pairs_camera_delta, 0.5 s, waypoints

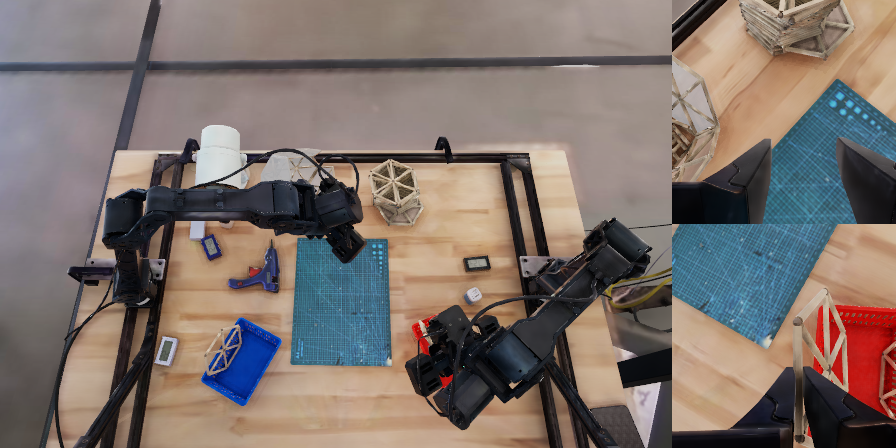R 183 231 853, -33 11 94, 86 -37 35, 4. L 3 -4 968, 37 1 93, 67 69 -28, 33. Camera 1054, 0 -42 -91

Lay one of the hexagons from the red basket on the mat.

R: position x=-99 y=-77 z=+30 rotation rx=+15.6 ry=+3.7 rz=-27.0 grip=-4 | L: position x=-124 y=+125 z=-54 rotation rx=-3.2 ry=-11.6 rz=-6.4 grip=+2
